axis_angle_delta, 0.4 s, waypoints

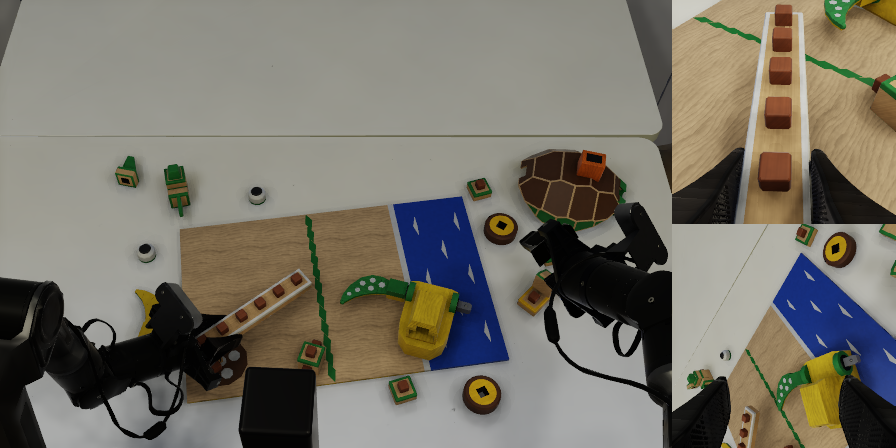R 313 -253 248, 68 35 -64, -39 -57 -72, 54. L 295 153 51, 58 -64 -50, -75 -67 0, 31. Camera -239 -34 1082, 58 3 -82, 6 -100 0

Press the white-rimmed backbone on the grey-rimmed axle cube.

right position: 0.0 0.0 0.0; rotation: 0.88 -0.42 0.21 0.1; gripper: 5.6
left position: -0.7 0.3 -2.1; rotation: 0.40 0.90 0.17 2.6; gripper: 0.0
